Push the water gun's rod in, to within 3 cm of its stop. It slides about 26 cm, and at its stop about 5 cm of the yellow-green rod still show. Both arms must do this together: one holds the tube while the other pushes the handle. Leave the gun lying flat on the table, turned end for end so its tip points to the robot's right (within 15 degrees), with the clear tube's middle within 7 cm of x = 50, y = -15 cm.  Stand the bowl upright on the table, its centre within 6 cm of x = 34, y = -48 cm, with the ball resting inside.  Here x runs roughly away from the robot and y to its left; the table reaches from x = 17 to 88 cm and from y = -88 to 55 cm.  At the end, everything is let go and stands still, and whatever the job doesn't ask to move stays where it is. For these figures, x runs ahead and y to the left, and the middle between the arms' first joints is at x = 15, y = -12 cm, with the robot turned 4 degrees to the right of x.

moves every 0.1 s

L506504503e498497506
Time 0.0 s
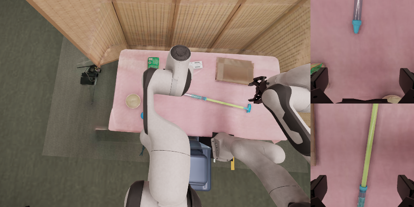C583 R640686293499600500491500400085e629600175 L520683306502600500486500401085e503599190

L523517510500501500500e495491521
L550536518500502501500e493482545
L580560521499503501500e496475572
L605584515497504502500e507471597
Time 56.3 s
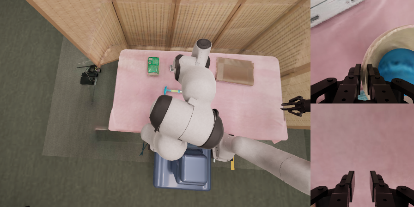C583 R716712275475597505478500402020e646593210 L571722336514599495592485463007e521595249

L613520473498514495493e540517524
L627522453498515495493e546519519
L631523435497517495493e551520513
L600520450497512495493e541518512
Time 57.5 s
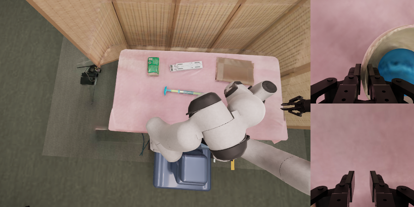C583 R716712275475597505478500402020e646593210 L647727276515597484566478428007e546603246

L530516476496502497493e522514502
L521516490497500498493
L516515499497498498493
L514515501497498498493
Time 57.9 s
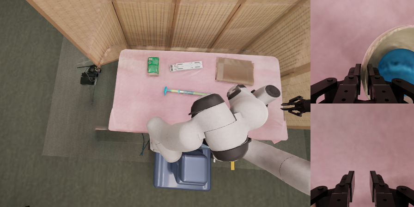C583 R716712275475597505478500402020e646593210 L650727272515597483564477427007e548604246

L514514500497498498493
L514514499497498498493
L514514499497498498493
L514514499497498498493
L514514499497498498493
L514514498497498498493
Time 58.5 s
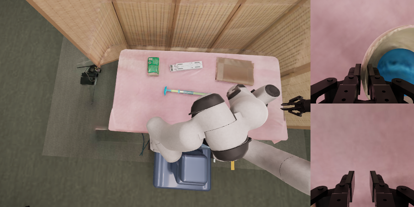C583 R716712275475597505478500402020e646593210 L651728272516597483565476428007e549604246

L513514498498499498493
L510512498
L507508498
L505505499
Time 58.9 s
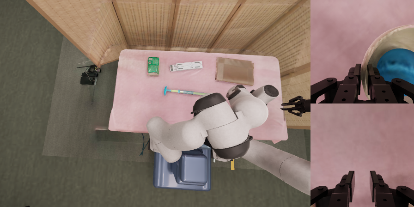C583 R716712275475597505478500402020e646593210 L653730272517597482566475429007e551605247

L504504499
L504504499
L503504498
L503504498
L503504498
L503504498
L503504498
L503504499
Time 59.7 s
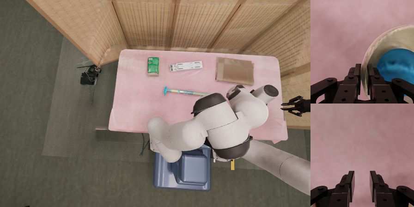C583 R716712275475597505478500402020e646593210 L653730272517597482566475429007e551606247

L503504500
L502503500
L502501501
L501500500
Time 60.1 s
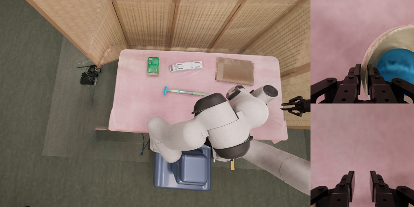C583 R716712275475597505478500402020e646593210 L654731271517597481565475429007e552606247

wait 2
L501515500
L501530500
L500533500
L499536500
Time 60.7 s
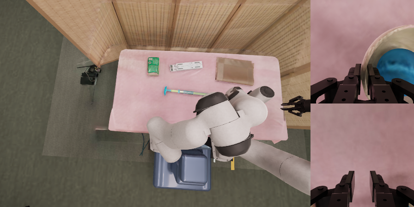C583 R716712275475597505478500402020e646593210 L654737272518597482565474429007e554608248

L500533500
L501526500
L502520499
L503511499499501500519
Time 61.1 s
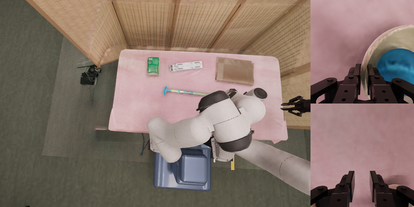C583 R716712275475597505478500402020e646593210 L653746272517597482565475429007e558612250

L503504499499501500519
L502501499499501500519
L501501498499501500507
L500501498
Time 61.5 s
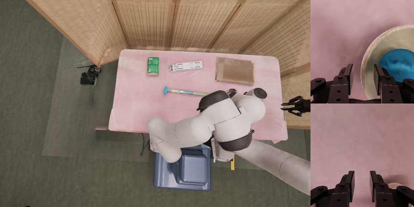C583 R716712275475597505478500402020e646593210 L654746272517597482565475428026e559613251

L500501498
L500501498
L500501498
L500501498
L500501498
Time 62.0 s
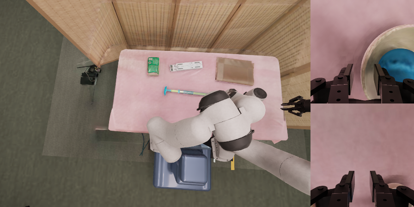C583 R716712275475597505478500402020e646593210 L654746272517597481565475428026e559613251

hold
L498490500
L496480503
L492461508
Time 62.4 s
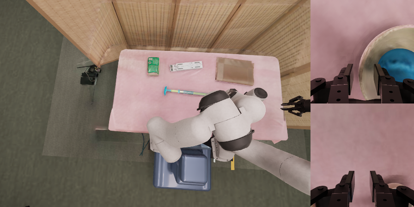C583 R716712275475597505478500402020e646593210 L654746272517597481565474428026e558612251

L488444511
L483430513
L479423513
L480442509
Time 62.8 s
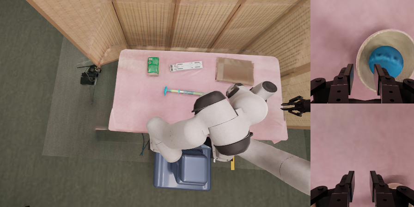C583 R716712275475597505478500402020e646593210 L654729276518596479564472428026e552607249

L482464505
L483486501
L484499499
L484503499
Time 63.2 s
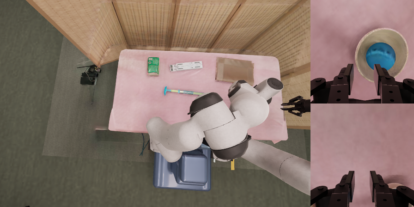C583 R716712275475597505478500402020e646593210 L653722276518596479564472428026e548604247

L486501500
L488499501
L489498501
L489498502
L489498502
L489498502
L490497502
L490497502
L490497502
L490497502
L490497502
L491497501
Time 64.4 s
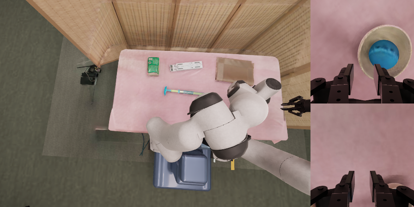C583 R716712275475597505478500402020e646593210 L651723276517596479564473429026e547603247

L493496501
L495496500
L497498500
L498499501
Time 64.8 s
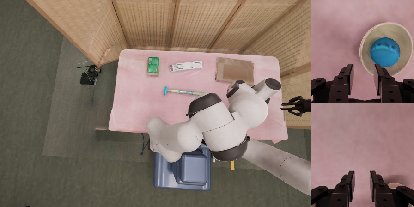C583 R716712275475597505478500402020e646593210 L650722276517596479565473429026e546603246

hold
hold
hold
hold
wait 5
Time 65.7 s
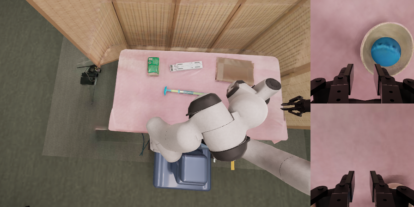C583 R716712275475597505478500402020e646593210 L649722276517596480564474428026e546602246

hold
hold
hold
hold
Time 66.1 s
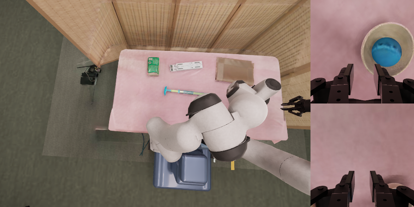C583 R716712275475597505478500402020e646593210 L649722277517597480564474428026e546602246

done
